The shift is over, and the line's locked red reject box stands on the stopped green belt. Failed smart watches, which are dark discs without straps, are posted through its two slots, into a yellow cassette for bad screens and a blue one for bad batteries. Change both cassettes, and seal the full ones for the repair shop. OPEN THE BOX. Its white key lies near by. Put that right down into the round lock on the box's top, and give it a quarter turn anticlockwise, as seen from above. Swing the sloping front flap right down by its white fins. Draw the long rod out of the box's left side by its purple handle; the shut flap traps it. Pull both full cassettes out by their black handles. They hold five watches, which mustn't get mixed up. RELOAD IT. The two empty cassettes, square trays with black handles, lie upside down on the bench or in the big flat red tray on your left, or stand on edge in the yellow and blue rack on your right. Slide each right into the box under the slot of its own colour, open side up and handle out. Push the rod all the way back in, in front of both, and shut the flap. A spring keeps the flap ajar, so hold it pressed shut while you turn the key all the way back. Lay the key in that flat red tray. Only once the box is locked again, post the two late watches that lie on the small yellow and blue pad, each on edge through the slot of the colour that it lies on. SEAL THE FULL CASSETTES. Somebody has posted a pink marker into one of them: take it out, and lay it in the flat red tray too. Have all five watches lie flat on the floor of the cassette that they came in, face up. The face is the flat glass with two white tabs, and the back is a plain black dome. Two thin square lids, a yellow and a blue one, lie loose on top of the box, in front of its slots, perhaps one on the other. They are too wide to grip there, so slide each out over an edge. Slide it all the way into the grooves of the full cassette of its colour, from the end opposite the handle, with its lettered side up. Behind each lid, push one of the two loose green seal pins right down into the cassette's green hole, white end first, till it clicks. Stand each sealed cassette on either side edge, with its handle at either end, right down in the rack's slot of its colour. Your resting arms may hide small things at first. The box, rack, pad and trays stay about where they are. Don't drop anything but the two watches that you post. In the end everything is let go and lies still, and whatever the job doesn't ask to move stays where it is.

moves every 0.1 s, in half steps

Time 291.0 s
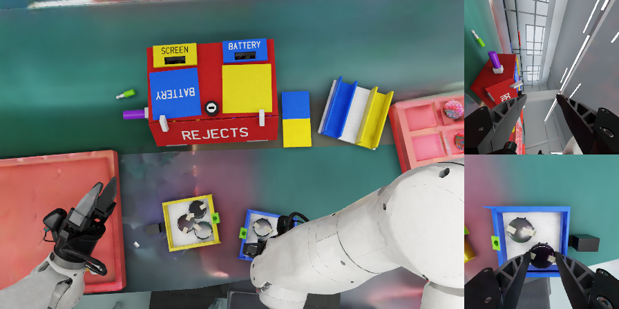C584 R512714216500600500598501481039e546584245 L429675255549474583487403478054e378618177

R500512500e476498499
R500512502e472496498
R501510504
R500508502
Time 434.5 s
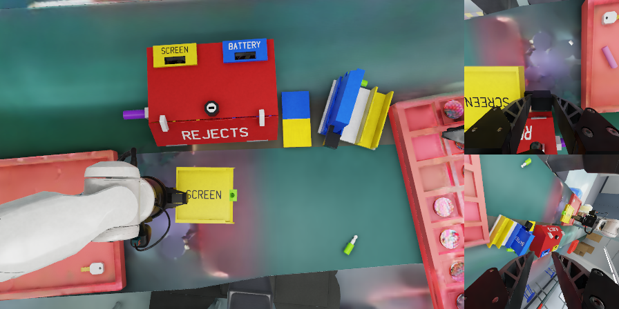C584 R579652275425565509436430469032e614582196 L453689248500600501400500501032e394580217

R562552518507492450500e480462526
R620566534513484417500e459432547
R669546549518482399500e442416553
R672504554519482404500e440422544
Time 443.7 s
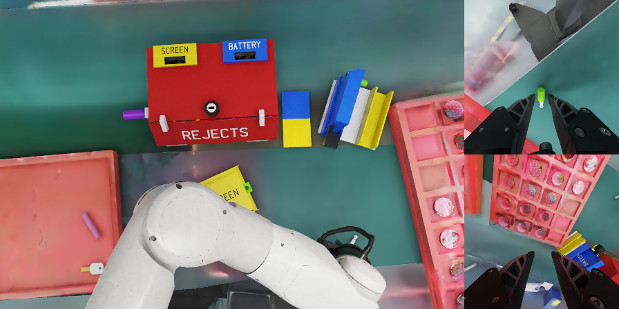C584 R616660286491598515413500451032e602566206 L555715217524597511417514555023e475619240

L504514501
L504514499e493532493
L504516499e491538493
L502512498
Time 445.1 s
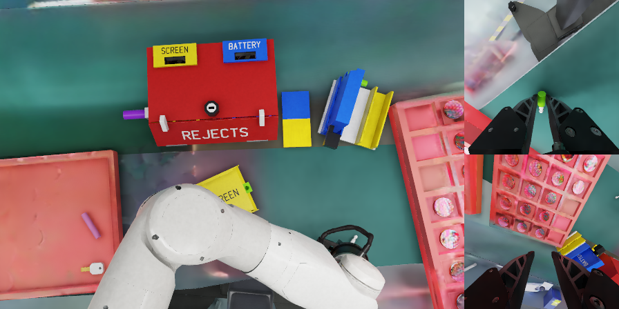C584 R616660286491598515413500451032e602566206 L556717217523597511417514554012e473623240

L498454502500498498490
L487460508495486489490
L472480514490474483490
L465490518489470480490
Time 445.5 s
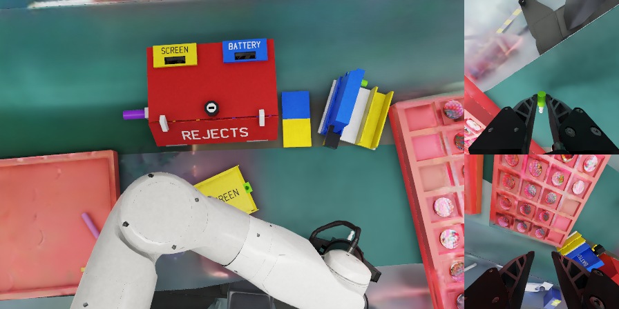C584 R616660286491598515413500451032e602566206 L552711220530595511412523542012e464622243

L470492512489470480490
L468492512487470480490
L468492512487470480490
L470492516485472480490
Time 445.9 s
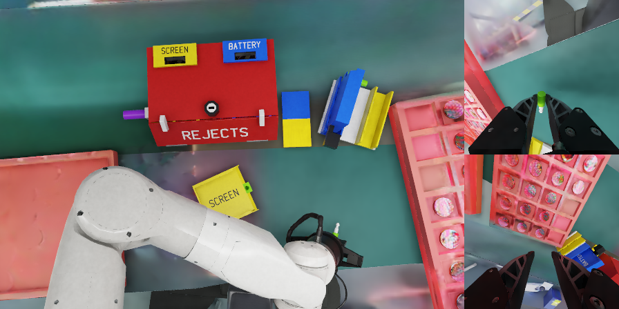C584 R616660286491598515413500451032e602566206 L546710224541591511410538519012e449626243

L470492514485472480490
L468492516482470481490
L468492512480472481490
L470492516482472481490
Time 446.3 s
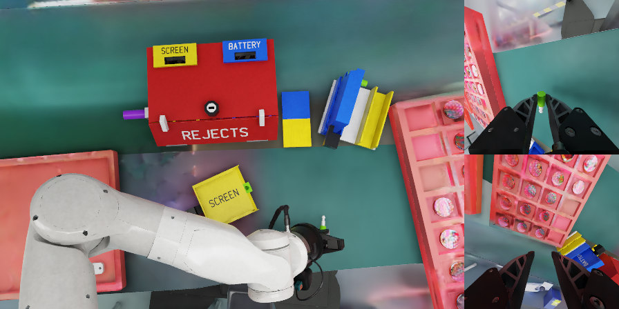C584 R616660286491598515413500451032e602566206 L539708228551585510415552494012e432630240

L468494514482472481490
L468492514480472481490
L468492516478472481490
L469492518478474481490
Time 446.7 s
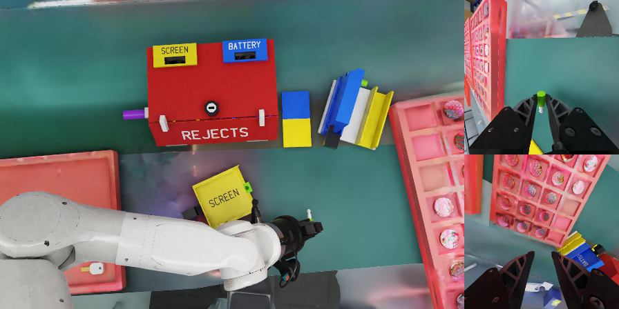C584 R616660286491598515413500451032e602566206 L532707232560579510426560470012e418634233

L470492516476476483490
L469492518476476483490
L469492518476474481490
L467492518476474481490
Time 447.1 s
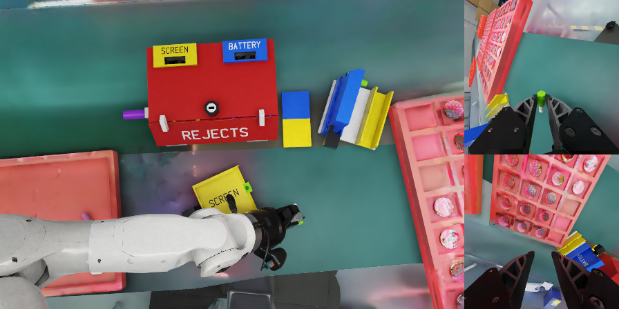C584 R616660286491598515413500451032e602566206 L525706235569572508442561447012e406635224

L467492518476476483490e458490468
L469492520474478482490e463486473
L469494522474478482490
L466496526474478482490
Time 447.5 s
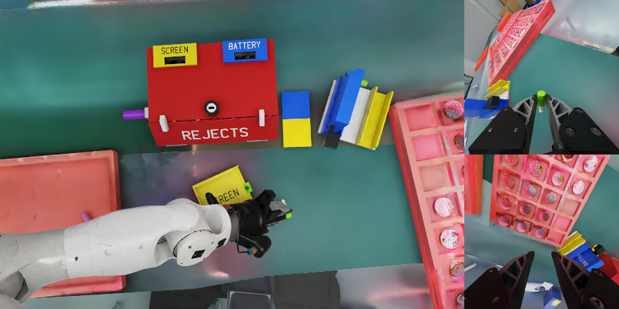C584 R616660286491598515413500451032e602566206 L519704239577564506460556427012e398633217

L467494522474478484490
L465494523472478484490
L467494522472480482490
L464496525472482484490
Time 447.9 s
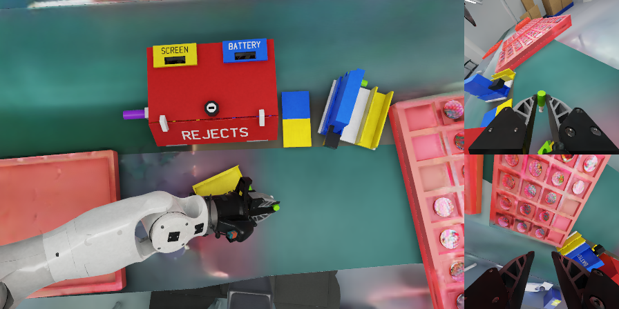C584 R616660286491598515413500451032e602566206 L512702243583555505477543412012e393631212

L465496523472482484490
L464496525470482484490
L465498521470484484490
L465496523470486484490
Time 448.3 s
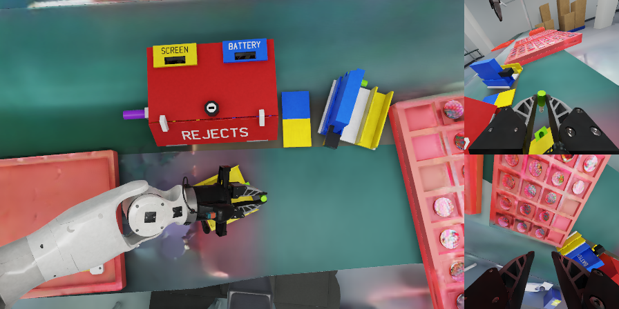C584 R616660286491598515413500451032e602566206 L506701247589545504492524403012e391630208

L465496521470486484490
L478500517483490492490
L482502514485492492490
L482496512479494489490
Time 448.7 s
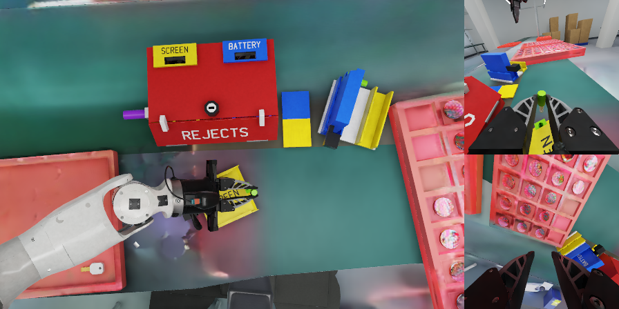C584 R616660286491598515413500451032e602566206 L501700250593538503500508400012e390630207

L478500515481494491490
L487500510491494495490
L493506505
L498512502498498498490e505500509
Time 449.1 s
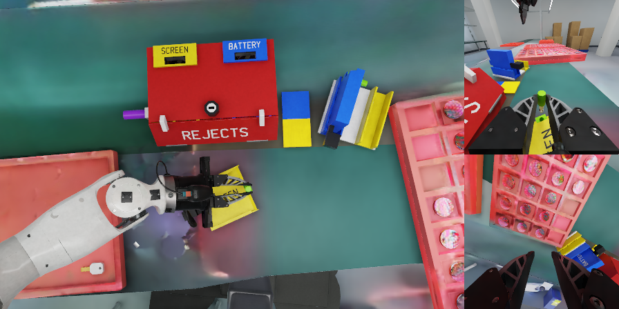C584 R616660286491598515413500451032e602566206 L499700251594535504503502400012e390630207

L497514504e507502511
L499516504498500500490
L501512504
L502508500
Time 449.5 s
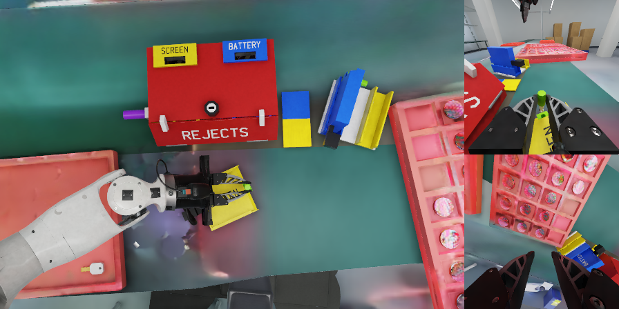C584 R616660286491598515413500451032e602566206 L498703252594534504504501400012e391631208

L500504498
hold
hold
L500506498498500498490
L498510498
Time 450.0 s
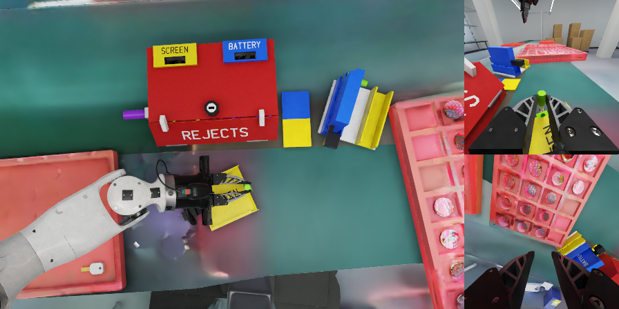C584 R616660286491598515413500451032e602566206 L498704252594534504504501400012e391631208

L498512498
L500510500
L502514498
L502516498
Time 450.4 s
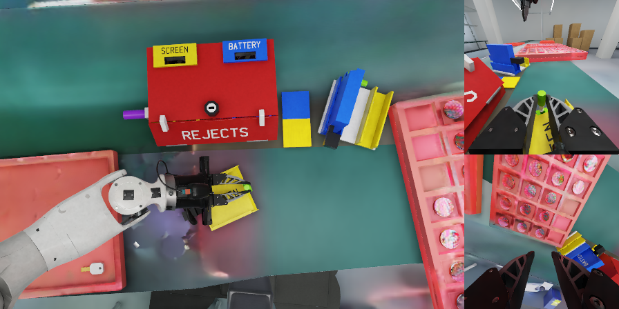C584 R616660286491598515413500451032e602566206 L498706252594533504504500400012e392633208

L500514498
L500508500
hold
hold
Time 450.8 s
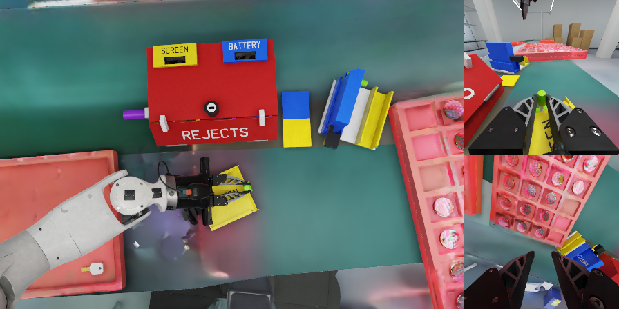C584 R616660286491598515413500451032e602566206 L498707252594533504504500400012e392633209

hold
L502506500
L500510500
L500512500
L500512502
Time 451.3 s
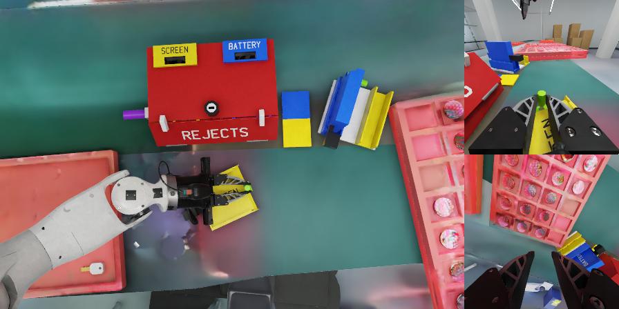C584 R616660286491598515413500451032e602566206 L498709252594533504504501400012e393634209

L500514502
L498516500
L498504498
L498498498
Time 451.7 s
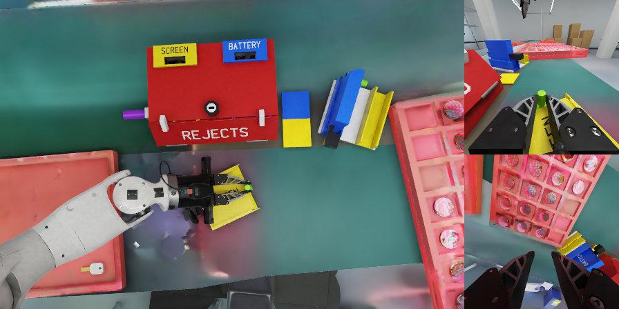C584 R616660286491598515413500451032e602566206 L498710252594533504504501400012e394635209

hold
hold
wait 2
L500500502500500500515
L500500502500500500515
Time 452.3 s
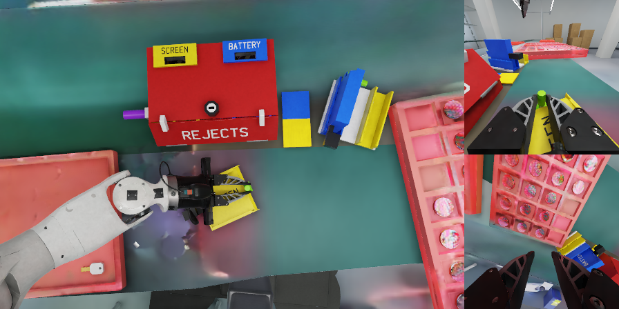C584 R616660286491598515413500451032e602566206 L498710251594533504504500400019e394635209

L500500502500500500512
hold
hold
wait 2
L492486499
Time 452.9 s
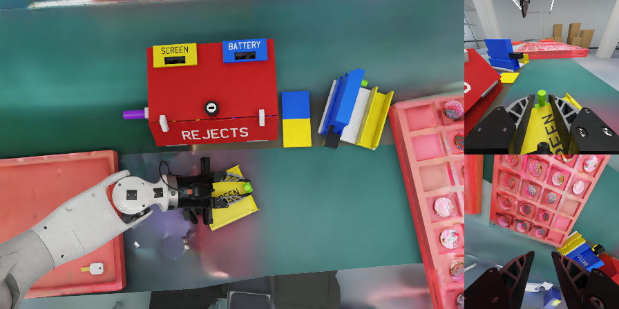C584 R616660286491598515413500451032e602566206 L498710252594533503504500400025e393634209

L482474498
L464458499
L454446500
L451452502
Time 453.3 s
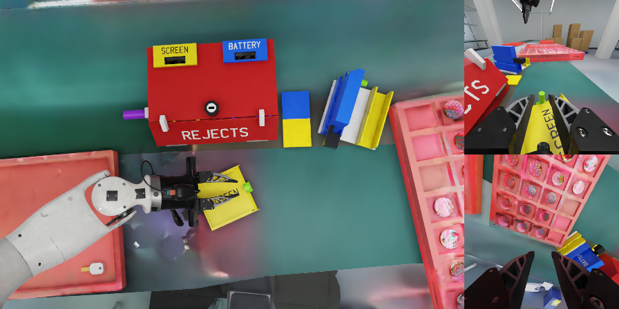C584 R616660286491598515413500451032e602566206 L490702251594534503504500400025e388628205

L456464498
L468476498
L478484501
L490490501
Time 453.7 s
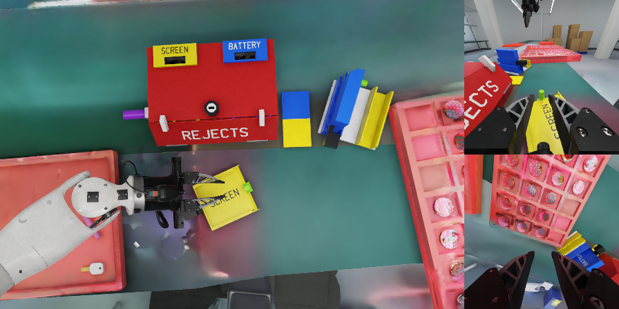C584 R616660286491598515413500451032e602566206 L484698251594534503504500400025e385624202

L496496501
hold
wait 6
L495502495498496500500e497498492
L478512485498486502500e488494470
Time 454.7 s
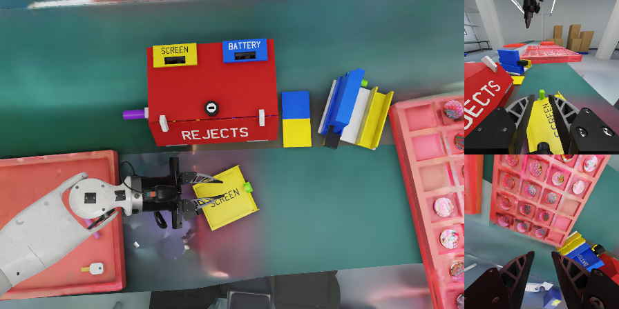C584 R616660286491598515413500451032e602566206 L482698251594534506506500400025e384623199

L456526470495474505500e477486442
L436532451493468509500e472472426
L425528441492466511500e472454424
L423518439494466515500e477440432
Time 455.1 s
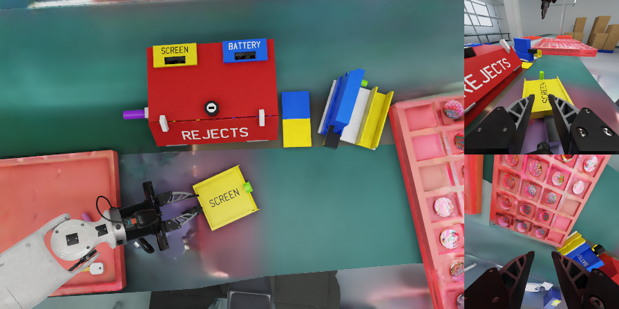C584 R616660286491598515413500451032e602566206 L468703242587541527530498405025e379616186

L433510443496472516500e485436448
L450502451498482514500e490444466
L472500468499490510500e496464483
L492498485e499486494
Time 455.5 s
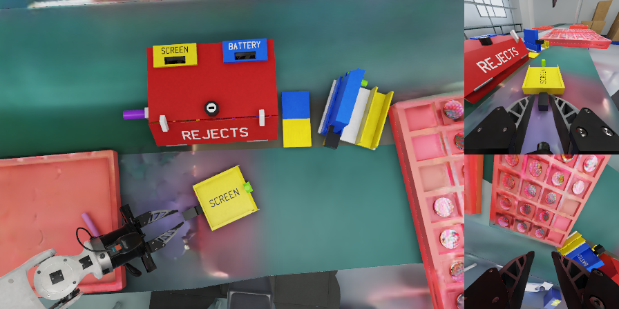C584 R616660286491598515413500451032e602566206 L459704235579549537542501409025e377606179

L501500492
hold
L498504498
L498504498
hold
L500502498500500500518
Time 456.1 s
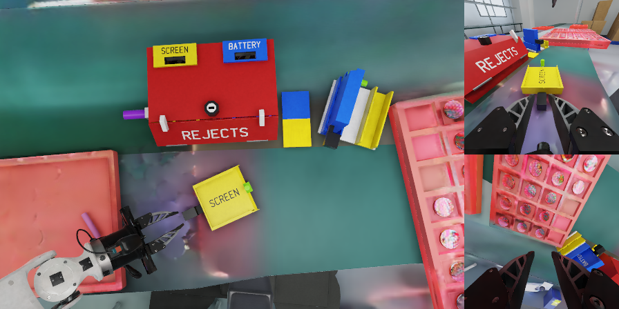C584 R616660286491598515413500451032e602566206 L459704234579549537542500409029e377606179

L500502500500500500518
L500500500500500500510
hold
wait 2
L500514500
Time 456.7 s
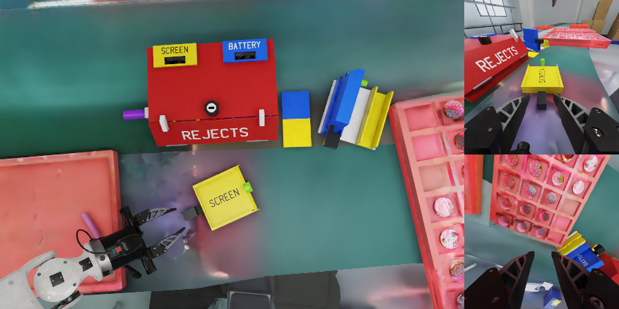C584 R616660286491598515413500451032e602566206 L459704234579549537542500409043e377607179

L500524500
L498528500
L498524502
L498516500
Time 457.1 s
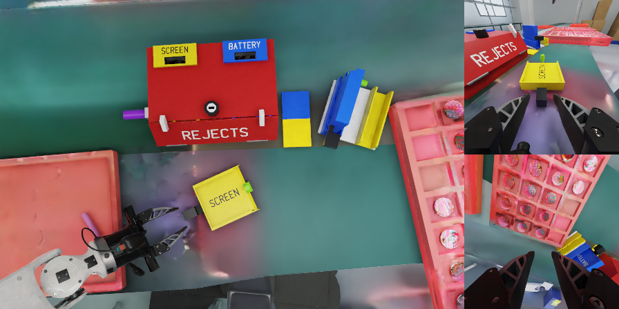C584 R616660286491598515413500451032e602566206 L459709234579549537542500409043e377610180

L498514500
L500514500
L500516500
L498516500
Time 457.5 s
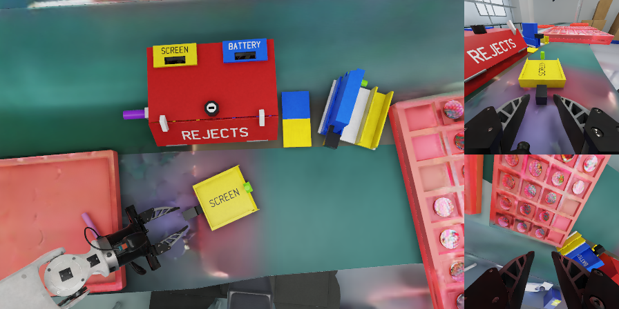C584 R616660286491598515413500451032e602566206 L459712234579549537542500409043e377612181

L498512500
L498506500
hold
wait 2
L512508504500502500493
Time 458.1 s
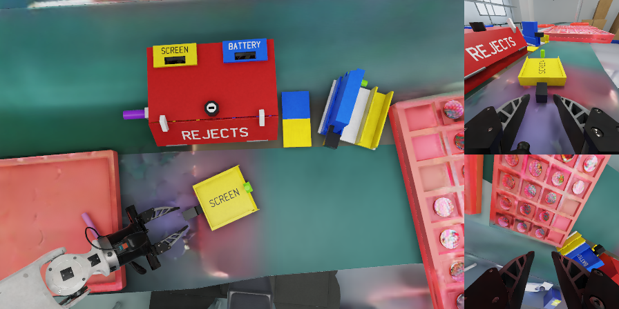C584 R616660286491598515413500451032e602566206 L459713234579549536542500409042e378614182

L521514509500502500493
L517508510500502500495
L513506512
L513508512
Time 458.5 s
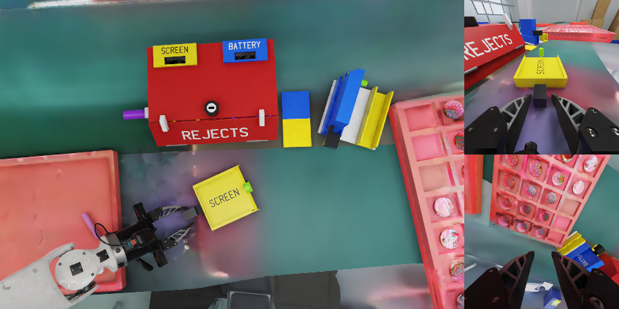C584 R616660286491598515413500451032e602566206 L463715235580549535541500409036e378617183

L515508510
L511506510
L511504510
L509506509
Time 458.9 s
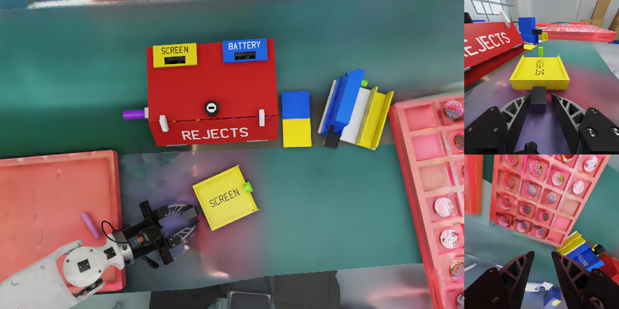C584 R616660286491598515413500451032e602566206 L465717236580549535540499409036e379620184

L511506512
L507504509
L501500506500500500472
L497498504500500500472
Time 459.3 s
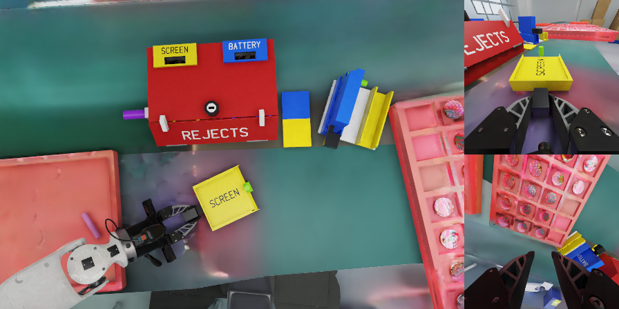C584 R616660286491598515413500451032e602566206 L467718237580549535541500409023e380621185

L499498504500500500484
L500498502500500500487
L500498502500500500487
L500498502500500500487
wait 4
Le501490522
Le502480547
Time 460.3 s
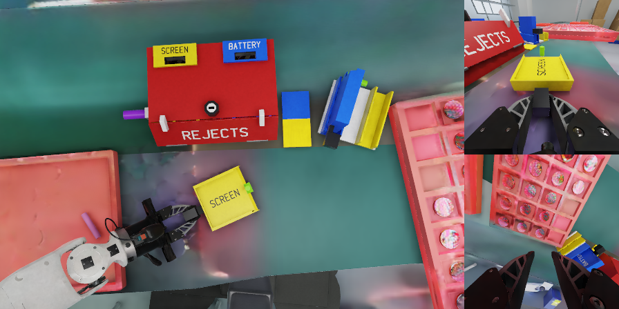C584 R616660286491598515413500451032e602566206 L466718237580549535541499409022e380620187

Le506476561
Le511474568
L497498508e516472577
L492498511e518472575
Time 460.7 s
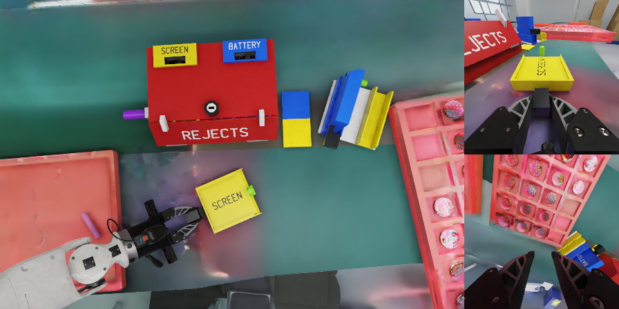C584 R616660286491598515413500451032e602566206 L468718236581549534539499408022e381617196

L490498513
L484498514
L484498516504496503490e511480540
L486498516504494503490e511480540
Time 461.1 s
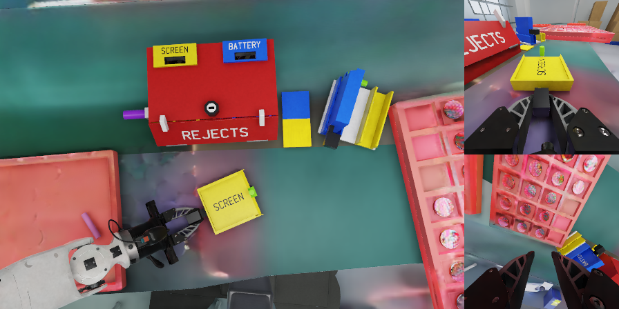C584 R616660286491598515413500451032e602566206 L469718236581548533539499408022e382616200

L483498518502496502490
L481498518
L481498518504496503490
L481498518504494503490
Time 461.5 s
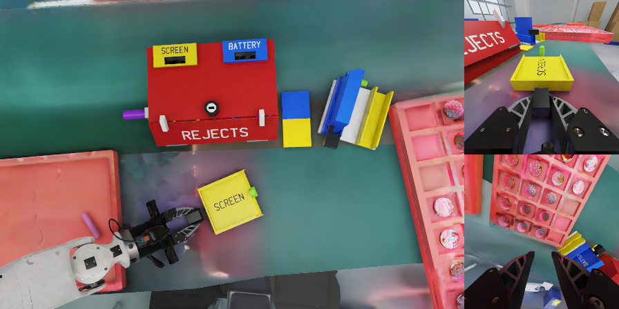C584 R616660286491598515413500451032e602566206 L469718236581548533538499408022e382616202

L481498518504494503490
L484498514
L491498507
L495498505
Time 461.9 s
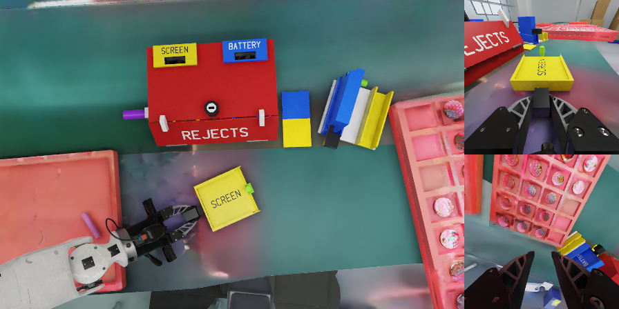C584 R616660286491598515413500451032e602566206 L467718237580549535540500408022e383615203

L497498504
hold
hold
hold
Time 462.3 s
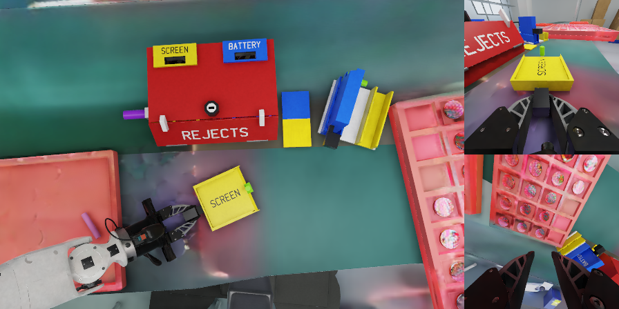C584 R616660286491598515413500451032e602566206 L466718237580549535541500409022e383614203

hold
L502492500490498499490
L504484499482498496490
L504476497473496494490
L506472497465494491490
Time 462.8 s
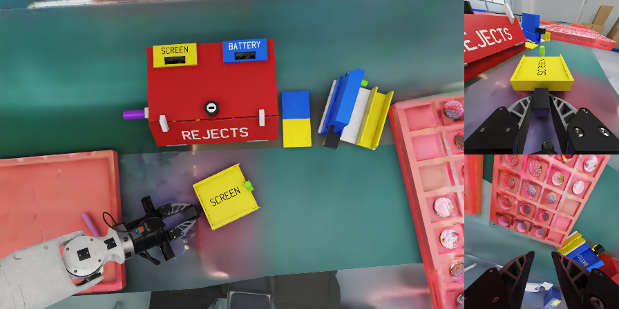C584 R616660286491598515413500451032e602566206 L467714238580551530543484411022e381611201

L506470499463494491490
L506470501463494491490
L506470503463494491490
L505470505463494491490
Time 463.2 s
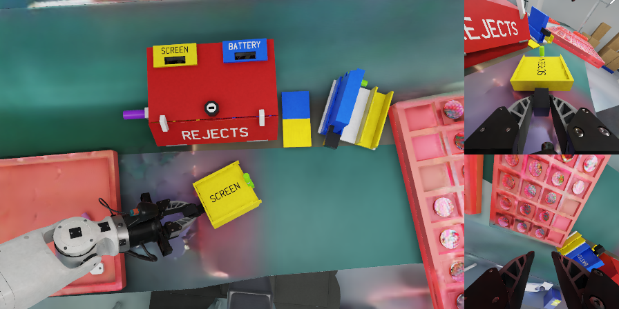C584 R616660286491598515413500451032e602566206 L468708238583553519545458421022e380608199

L503472506463494491490
L503472508463494491490
L502474512465494491490
L502474514465494491490
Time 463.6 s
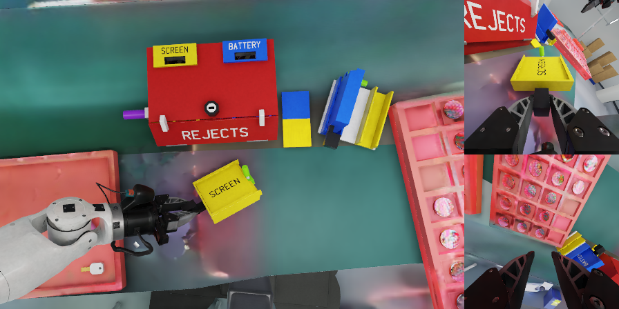C584 R616660286491598515413500451032e602566206 L469703240585551509545435439022e381606200

L502474516463494491490
L502476516463494491490
L500476518465494491490
L499476520465494491490
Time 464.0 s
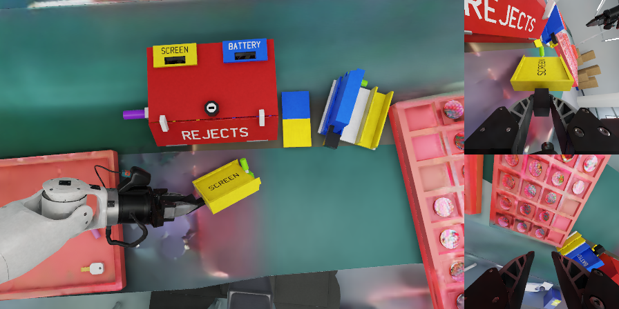C584 R616660286491598515413500451032e602566206 L469699243588547499543419461022e382605204

L499476522463494491490
L499474524463494491490
L507450521475492493490
L514424518485492492490
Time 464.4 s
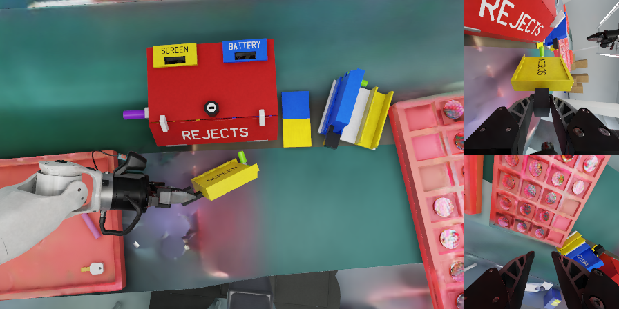C584 R616660286491598515413500451032e602566206 L469691247590542494541410483022e383604207

L544408516494486487490
L568406517500480488490
L587410516500480486490
L595418517500480486490
